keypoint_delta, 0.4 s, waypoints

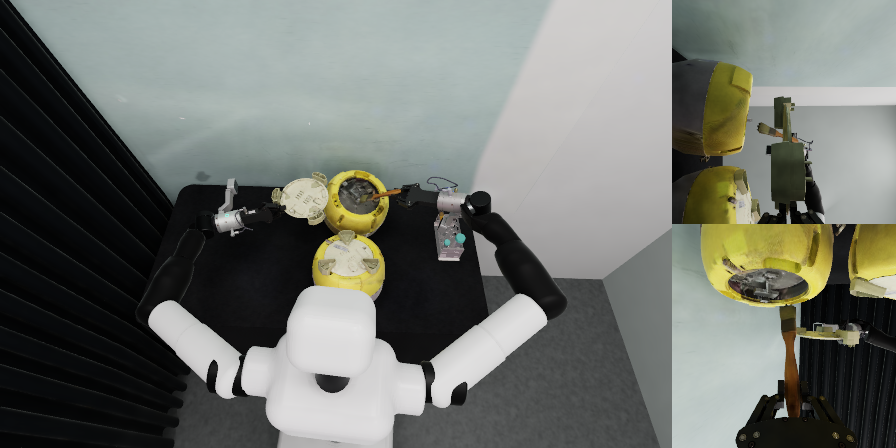R 187 1007 745, -87 31 39, -39 7 -92, 18. L -164 1058 727, 97 -5 23, -5 -100 0, 4. Camera 1346, 0 85 53, 100 0 0

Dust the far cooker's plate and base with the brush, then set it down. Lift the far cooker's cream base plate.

R507520494492489492504480526 L500500500500504500500495500
